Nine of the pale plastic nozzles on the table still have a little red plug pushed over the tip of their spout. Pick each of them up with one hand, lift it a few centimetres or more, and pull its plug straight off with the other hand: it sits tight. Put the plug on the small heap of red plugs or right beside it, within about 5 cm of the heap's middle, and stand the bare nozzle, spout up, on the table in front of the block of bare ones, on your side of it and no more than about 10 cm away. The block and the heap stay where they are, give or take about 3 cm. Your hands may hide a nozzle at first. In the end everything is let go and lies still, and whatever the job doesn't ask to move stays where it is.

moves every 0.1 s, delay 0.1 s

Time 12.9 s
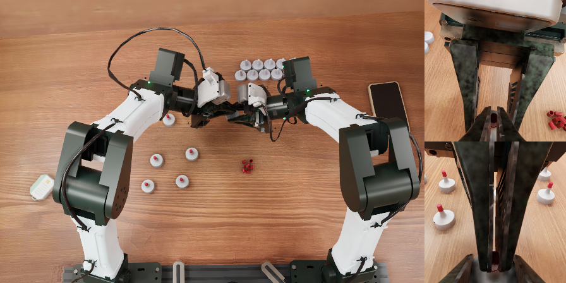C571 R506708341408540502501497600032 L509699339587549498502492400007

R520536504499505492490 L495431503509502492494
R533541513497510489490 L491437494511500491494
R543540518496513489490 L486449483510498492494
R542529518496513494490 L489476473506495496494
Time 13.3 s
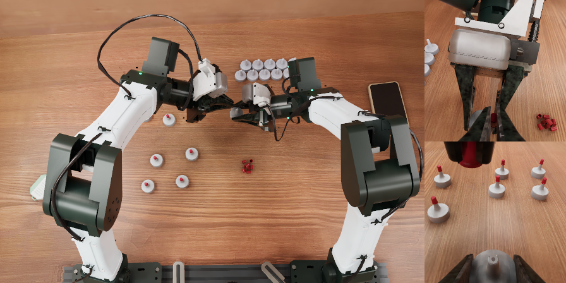C571 R512712345410543509507496600032 L507687337589546501503497400007

R540523518496513496490 L493498470502493499494
R540521518495513497490 L496511472499491501494
R540520519495514497490 L498517475498489502494
R540519521495515497490 L502519476498489503494
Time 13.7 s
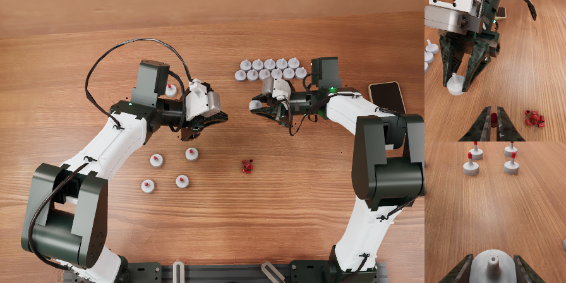C571 R526715352413544521522496598032 L505693326588546510511500401007

R540518523494515498490 L502520476497488503494
R532524526494515498490 L501520478498487503494
R525528529494516498490 L500521480498486504494
R512532525493512499490 L500522481498486504494
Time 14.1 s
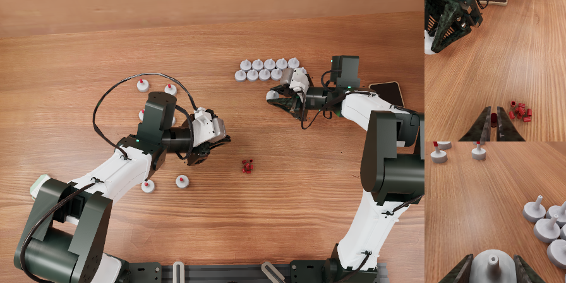C571 R535717360416544532534495594032 L506701318586549517519500402007

R503534521491508499490 L500522482498486504494
R499529518493505499490 L500523483498486503494
R496524515495504498490 L500523485499486503494
R497517509496503498490 L501526489499485504494
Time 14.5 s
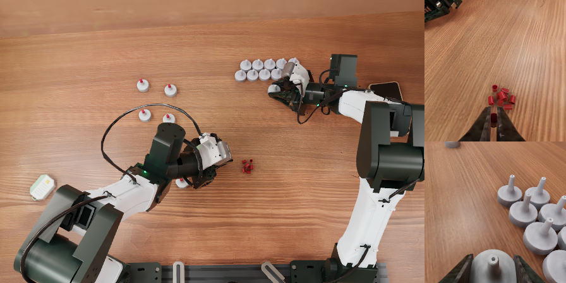C571 R535723366418545535538499592032 L508710310582551525529500404007

R499515504496503498490 L502532492497485504494
R502514502496503498514 L502535499496486505494
R502515501497502498512 L502534505496487504494
R502514501497502498508 L502526509499490503494
